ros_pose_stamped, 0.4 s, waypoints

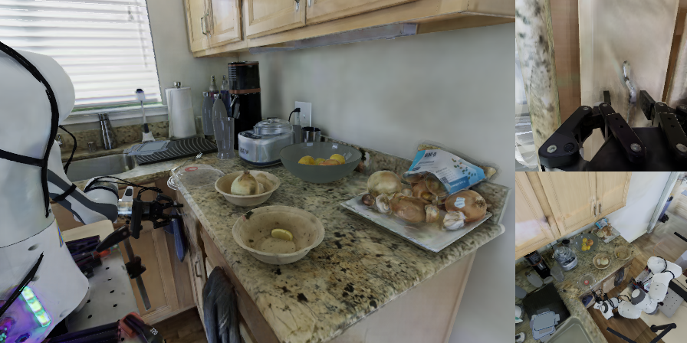R 365 467 -117, 95 -15 -26, -27 0 -96, 44. Camera 121 -493 402, 50 78 -36, 83 -55 -4
pose: {position: {x: 0.3649, y: 0.4674, z: -0.1168}, orientation: {x: -0.529, y: 0.594, z: -0.467, w: 0.387}}
gripper: {position: 0.0437}

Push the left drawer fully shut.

pose: {position: {x: 0.3877, y: 0.4813, z: -0.1250}, orientation: {x: -0.536, y: 0.582, z: -0.451, w: 0.412}}
gripper: {position: 0.0440}
